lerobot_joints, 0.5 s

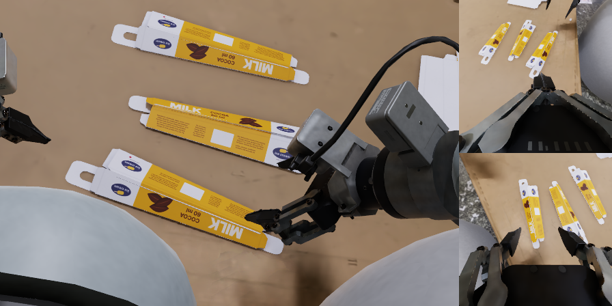R joints -11 47 -58 113 59 -43 14, 359 38 98, 27 50 -82, 90 -44 3, 72. L joints 62 -27 -14 -90 -19 0 63, 371 277 113, 15 -68 -72, -98 -19 -3, 0. Camera -50 191 844, 51 -12 -85, 7 -98 18
{"right_j1.pos": -11.2, "right_j2.pos": 47.0, "right_j3.pos": -58.5, "right_j4.pos": 113.4, "right_j5.pos": 58.7, "right_j6.pos": -42.5, "right_j7.pos": 14.1, "right_grip.pos": 79, "left_j1.pos": 61.9, "left_j2.pos": -26.6, "left_j3.pos": -14.1, "left_j4.pos": -90.3, "left_j5.pos": -19.3, "left_j6.pos": -0.2, "left_j7.pos": 63.1, "left_grip.pos": 0}

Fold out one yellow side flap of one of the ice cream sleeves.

{"right_j1.pos": -2.7, "right_j2.pos": 56.4, "right_j3.pos": -67.2, "right_j4.pos": 104.4, "right_j5.pos": 61.8, "right_j6.pos": -41.1, "right_j7.pos": 10.9, "right_grip.pos": 78, "left_j1.pos": 52.1, "left_j2.pos": -31.3, "left_j3.pos": -8.1, "left_j4.pos": -83.7, "left_j5.pos": -13.5, "left_j6.pos": -3.9, "left_j7.pos": 71.0, "left_grip.pos": 0}
